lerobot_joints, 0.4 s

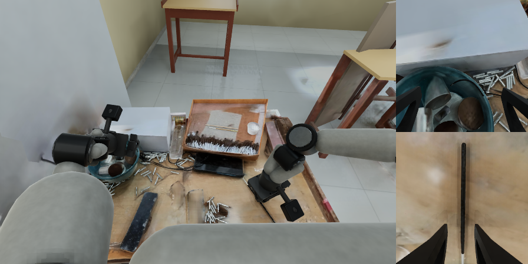R joints -47 53 -77 -109 -78 -50 -44, 334 -146 31, -1 -1 -100, -42 91 -1, 28. L joints 21 31 23 -142 16 70 -24, 485 294 120, 68 -15 -72, -21 -98 0, 88. Torso joints 708. Base. Camera 63 62 612, 69 -2 -73, -1 -100 1
{"right_j1.pos": -47.5, "right_j2.pos": 53.0, "right_j3.pos": -77.2, "right_j4.pos": -108.8, "right_j5.pos": -78.0, "right_j6.pos": -50.5, "right_j7.pos": -43.8, "right_grip.pos": 31, "left_j1.pos": 21.2, "left_j2.pos": 30.5, "left_j3.pos": 22.5, "left_j4.pos": -141.9, "left_j5.pos": 16.3, "left_j6.pos": 70.5, "left_j7.pos": -23.9, "left_grip.pos": 98, "t1.pos": 708.0, "forward.pos": 0.0, "left.pos": 0.0, "turn_left.pos": 0.0}

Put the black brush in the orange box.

{"right_j1.pos": -45.1, "right_j2.pos": 51.4, "right_j3.pos": -77.1, "right_j4.pos": -106.4, "right_j5.pos": -80.9, "right_j6.pos": -49.7, "right_j7.pos": -42.6, "right_grip.pos": 33, "left_j1.pos": 21.2, "left_j2.pos": 30.5, "left_j3.pos": 22.5, "left_j4.pos": -141.9, "left_j5.pos": 16.3, "left_j6.pos": 70.5, "left_j7.pos": -23.9, "left_grip.pos": 100, "t1.pos": 708.1, "forward.pos": 0.0, "left.pos": 0.0, "turn_left.pos": 0.0}
